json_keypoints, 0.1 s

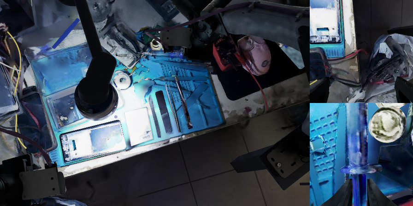R 363 -223 31, 10 15 -98, 78 -63 -1, 16. L 283 261 134, -9 -23 -97, -92 38 -1, 71. Camera 141 52 875, 19 -14 -97, -58 -82 0
{"right": {"points": [350.4, -241.1, 148.8, 348.9, -212.1, 31.0, 376.6, -234.5, 30.5]}, "left": {"points": [293.0, 287.9, 250.7, 240.8, 278.2, 133.9, 324.7, 243.2, 134.7]}}

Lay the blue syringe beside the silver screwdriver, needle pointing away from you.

{"right": {"points": [349.3, -241.0, 174.1, 353.7, -213.4, 56.5, 376.6, -231.9, 56.7]}, "left": {"points": [292.9, 288.0, 250.8, 241.0, 278.2, 133.9, 324.4, 243.4, 134.8]}}
